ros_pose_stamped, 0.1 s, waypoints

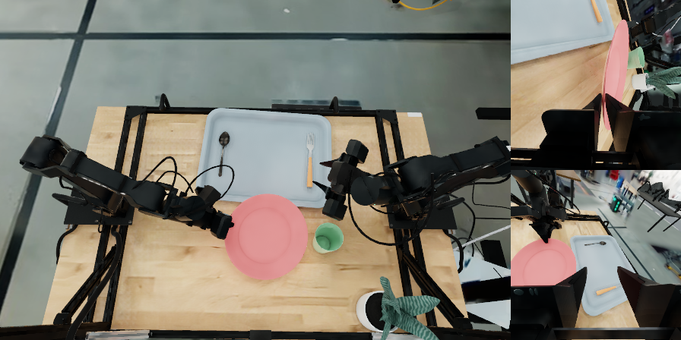R 15 -142 287, 47 67 -57, 88 -36 30, 45. L -74 92 124, -4 -76 -65, -44 -57 69, 5. Camera -305 26 1031, 40 -1 -91, 1 -100 1
right_pose: {position: {x: 0.0150, y: -0.1423, z: 0.2874}, orientation: {x: -0.697, y: -0.548, z: -0.443, w: 0.134}}
right_gripper: {position: 0.0451}
left_pose: {position: {x: -0.0744, y: 0.0917, z: 0.1235}, orientation: {x: 0.882, y: -0.215, z: 0.080, w: 0.412}}
left_gripper: {position: 0.0051}

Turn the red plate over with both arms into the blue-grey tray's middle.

right_pose: {position: {x: 0.0148, y: -0.1428, z: 0.2873}, orientation: {x: -0.699, y: -0.546, z: -0.442, w: 0.134}}
right_gripper: {position: 0.0457}
left_pose: {position: {x: -0.0158, y: 0.0824, z: 0.1964}, orientation: {x: 0.806, y: -0.401, z: 0.297, w: 0.318}}
left_gripper: {position: 0.0000}
